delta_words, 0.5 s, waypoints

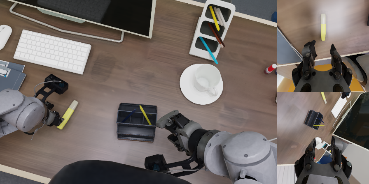R 71 672 101, -48 79 38, -38 -58 72, 49. L -280 918 175, 7 99 12, 87 0 -49, 45. Camera 1034, 0 96 27, 100 0 0

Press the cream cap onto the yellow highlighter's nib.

done
